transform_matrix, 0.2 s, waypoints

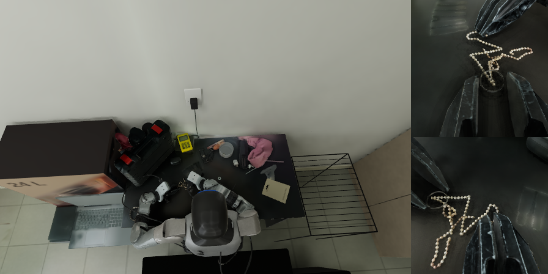R 264 116 16, 38 79 -49, 90 -44 -1, 1. L 228 171 12, 43 -80 -42, -88 -47 1, 20. Camera -84 9 1178, 46 -1 -89, -5 -100 -2
right matrix: 0.223 0.898 0.379 0.264 0.432 -0.440 0.788 0.116 0.874 -0.012 -0.486 0.016; gripper: 0.001
left matrix: 0.205 -0.881 0.427 0.228 -0.363 -0.473 -0.803 0.171 0.909 0.010 -0.417 0.012; gripper: 0.020

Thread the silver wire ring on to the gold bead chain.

right matrix: 0.220 0.898 0.380 0.263 0.426 -0.439 0.791 0.116 0.878 -0.012 -0.479 0.016; gripper: 0.014
left matrix: 0.207 -0.875 0.437 0.228 -0.355 -0.484 -0.800 0.172 0.912 0.011 -0.410 0.011; gripper: 0.034
